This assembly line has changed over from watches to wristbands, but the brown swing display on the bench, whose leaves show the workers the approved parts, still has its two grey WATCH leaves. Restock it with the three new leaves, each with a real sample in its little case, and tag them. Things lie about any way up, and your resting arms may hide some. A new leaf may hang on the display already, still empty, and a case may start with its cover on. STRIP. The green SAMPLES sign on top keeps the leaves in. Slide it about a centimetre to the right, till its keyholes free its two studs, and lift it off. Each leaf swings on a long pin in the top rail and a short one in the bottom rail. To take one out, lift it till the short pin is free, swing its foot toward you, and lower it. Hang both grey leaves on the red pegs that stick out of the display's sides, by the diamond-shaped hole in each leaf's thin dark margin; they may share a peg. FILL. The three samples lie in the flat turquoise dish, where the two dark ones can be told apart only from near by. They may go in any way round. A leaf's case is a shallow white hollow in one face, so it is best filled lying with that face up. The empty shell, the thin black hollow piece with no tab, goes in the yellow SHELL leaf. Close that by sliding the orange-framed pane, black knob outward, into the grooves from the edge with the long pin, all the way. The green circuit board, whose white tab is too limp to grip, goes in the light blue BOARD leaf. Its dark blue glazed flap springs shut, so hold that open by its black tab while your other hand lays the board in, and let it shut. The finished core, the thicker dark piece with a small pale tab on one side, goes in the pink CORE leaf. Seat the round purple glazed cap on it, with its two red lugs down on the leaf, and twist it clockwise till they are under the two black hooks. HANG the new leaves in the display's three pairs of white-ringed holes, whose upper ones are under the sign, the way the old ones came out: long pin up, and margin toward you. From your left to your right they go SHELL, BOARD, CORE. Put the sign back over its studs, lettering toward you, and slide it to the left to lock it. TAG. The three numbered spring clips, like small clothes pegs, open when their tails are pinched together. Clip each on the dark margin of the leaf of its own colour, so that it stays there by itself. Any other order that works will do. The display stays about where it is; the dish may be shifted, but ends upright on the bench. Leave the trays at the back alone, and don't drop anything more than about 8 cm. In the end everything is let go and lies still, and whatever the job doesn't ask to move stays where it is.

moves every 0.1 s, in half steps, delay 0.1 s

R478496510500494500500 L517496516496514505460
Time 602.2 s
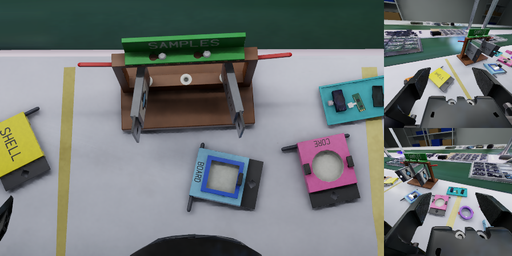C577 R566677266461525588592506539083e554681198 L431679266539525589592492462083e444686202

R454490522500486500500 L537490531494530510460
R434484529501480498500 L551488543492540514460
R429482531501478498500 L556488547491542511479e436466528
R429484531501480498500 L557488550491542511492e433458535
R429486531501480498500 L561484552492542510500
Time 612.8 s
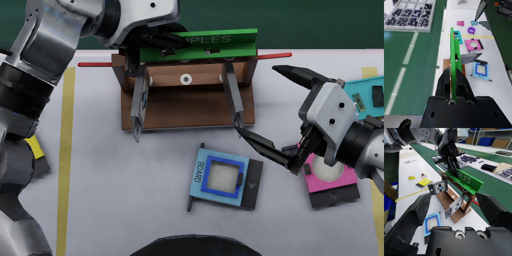C577 R515667290418526551553501585083e567677235 L497674311576565501505497400006e445648267

hold
hold
hold
L493480495501500498490
L485458489502500496495
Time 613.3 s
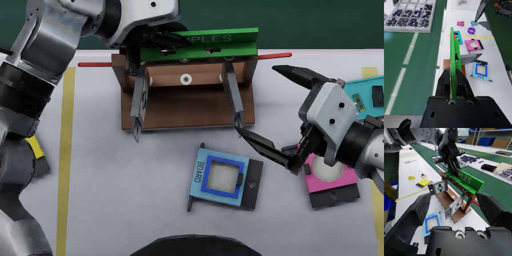C577 R515667290418526551553501585083e567677235 L497674311576564502505497400006e443648266

L463462474506498492496
L446478462510496487496
L437498454511496485496
L442502452509498484496
L443504454509498484496
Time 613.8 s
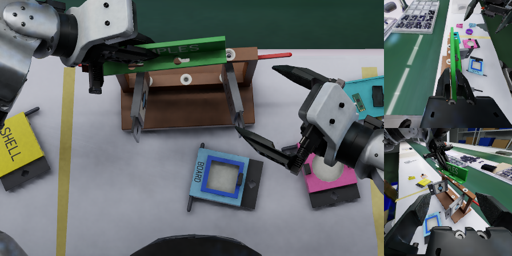C577 R515667290418526551553501585083e567677235 L484671303581559507509501400006e432649258

L464498472507500488496
L465502475505500487496
L455510473502498484496
L433522463501494483496
L456508475504498486496
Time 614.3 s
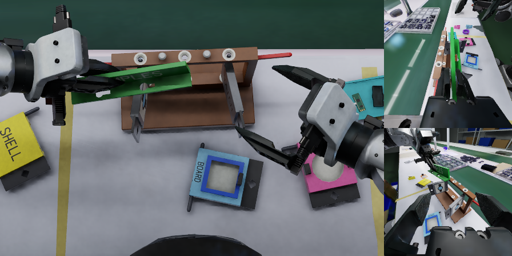C577 R515667290418526551553501585083e567677235 L472675296585551511512500401006e424651247

L458508476504498486496
L448516474500496485496
L430528466498492484496
L452512480501494487496
L453514478502494490496
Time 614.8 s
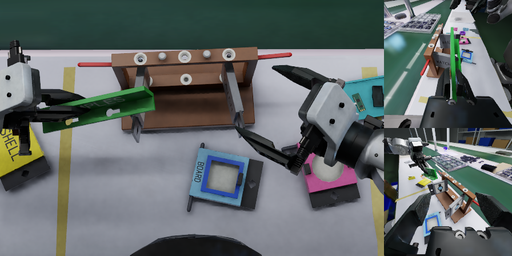C577 R515667290418526551553501585083e567677235 L462680290590542512514498401006e420653239

L445522470498492490496
L431534462496488490496
L450518475499490493496
L453518474499490497496
L448526463495488502496
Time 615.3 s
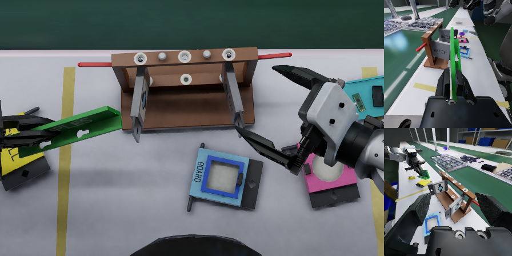C577 R515667290418526551553501585083e567677235 L453685284592536516519495402006e419655233

L437538454492484503496
L452524469497488503496
L456524466497486507496
L452532458495484513496
L444542446493482517496
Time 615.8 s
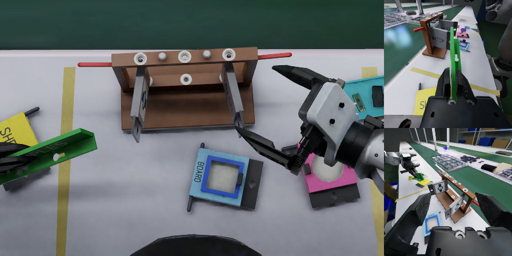C577 R515667290418526551553501585083e567677235 L442692274589540523528491405006e418654228

L460526466497486512496
L460526461495486517496
L455534451493482521496
L450542438491482527496
L457542443492482525496
